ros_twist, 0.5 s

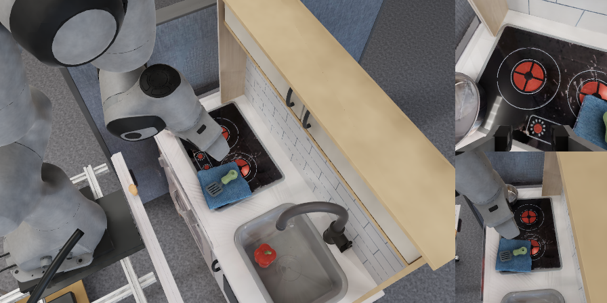R 342 56 77, 25 9 -96, 31 -95 -1, 32. Camera 163 -432 893, 24 44 -86, 88 -47 0

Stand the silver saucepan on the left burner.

twist: {linear: {x: -0.009, y: 0.084, z: 0.000}, angular: {x: -0.02, y: 0.05, z: 0.07}}
gripper: {position: 0.032}
